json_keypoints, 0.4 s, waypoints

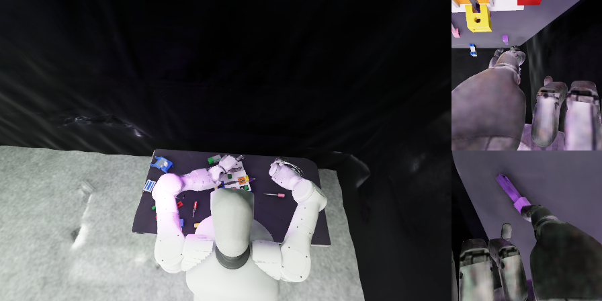R 600 -340 62, 17 -67 -72, -97 -25 1, 27, tips -39 -77 199, -36 -111 197, -18 -75 99, 1 -78 91, 19 -87 80. L 569 -38 152, 44 -58 -68, 78 -13 62, 50, tips -48 68 199, -47 128 200, -17 75 101, 3 76 93, 21 82 84. Camera -86 36 1324, 53 2 -85, 8 -100 2
{"right": {"points": [579.8, -258.7, 148.4, 622.8, -333.8, 62.1, 577.7, -345.5, 62.4], "thumb": [-38.9, -77.3, 198.6], "index": [-35.7, -110.7, 197.3], "middle": [-17.6, -74.7, 98.9], "ring": [1.1, -78.3, 90.5], "little": [19.3, -86.8, 80.1]}, "left": {"points": [515.4, 31.4, 233.9, 595.7, -42.8, 173.3, 541.6, -33.7, 130.5], "thumb": [-47.9, 67.9, 199.4], "index": [-47.5, 127.9, 200.5], "middle": [-16.6, 74.8, 100.8], "ring": [2.8, 75.5, 92.7], "little": [20.6, 82.5, 84.1]}}

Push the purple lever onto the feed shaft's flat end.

{"right": {"points": [587.7, -293.9, 158.3, 628.0, -355.1, 60.6, 584.4, -367.6, 61.0]}, "left": {"points": [515.5, 31.4, 234.0, 596.1, -42.6, 173.6, 541.5, -33.5, 130.3], "thumb": [-47.7, 68.4, 199.3]}}
